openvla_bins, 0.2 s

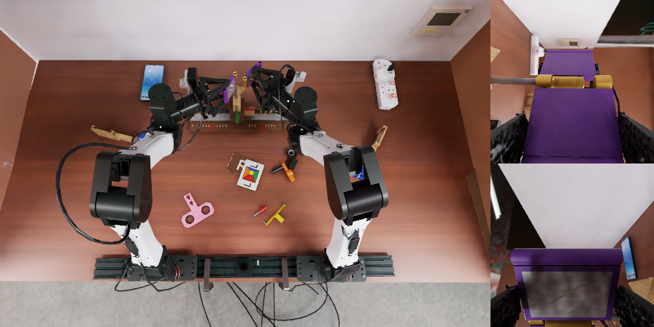R 30 -248 800, -70 -68 22, -1 31 95, 64. L -55 -207 778, 89 -42 15, 1 -33 -95, 64. Camera 903, 0 -31 -95

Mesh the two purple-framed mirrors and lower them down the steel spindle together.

128 128 128 128 128 128 63 128 128 128 129 128 128 67
